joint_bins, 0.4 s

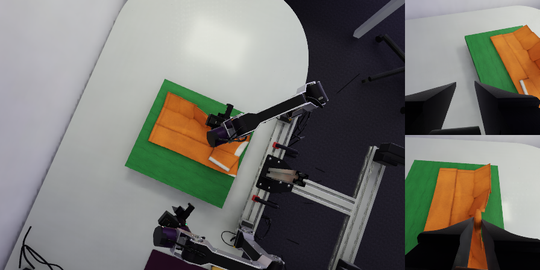R joints 44 94 80 -60 24 40, 300 -98 195, 45 -12 -88, -2 -99 13, 12. L joints 5 79 74 -59 10 21, 326 283 231, 45 -14 -88, -33 -94 -1, 37. Camera 295 61 1222, 3 -9 -100, -93 -36 1

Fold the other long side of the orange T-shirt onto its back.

156 180 178 94 155 148 29 128 128 128 128 128 128 103
